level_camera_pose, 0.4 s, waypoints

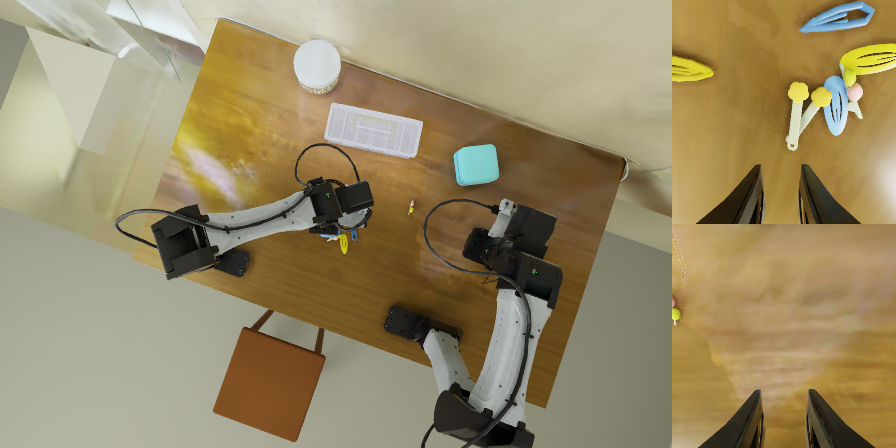R 317 780 -13, 8 98 19, 93 -1 -36, 27. L -32 876 53, -2 100 -3, -6 -3 -100, 23. Camera 942, -1 100 4, 100 1 0
R579695247508598519593499464027 L492719263498600497494497400023

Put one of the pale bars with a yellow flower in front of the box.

R581691245508597524594501467027 L494721262498600499492499400022
